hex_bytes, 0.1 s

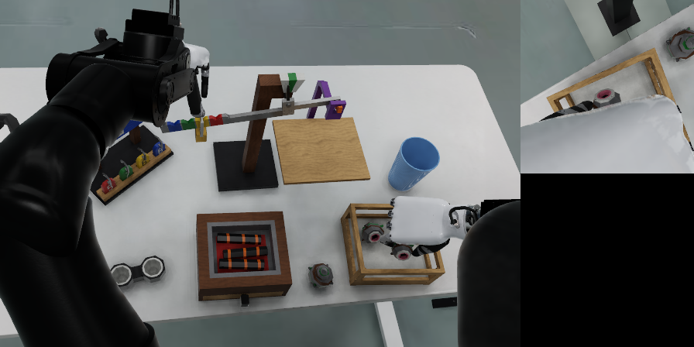R 367 805 337, -1 96 -27, -93 10 37, 34, tips -45 119 185, -47 174 203, -49 123 148, -68 130 137, -88 137 128. L -10 620 487, 45 88 -16, 4 16 99, 37, tips 36 109 189, 39 181 200, 43 125 148, 65 130 140, 85 134 133. Camera 850, 11 86 51, 99 -13 0

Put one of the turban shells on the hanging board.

80382F7CE7BE810835FFF8008008008008008008008008008008008008008008008008008008008008008EC800800800800800800800800800800800800800800800
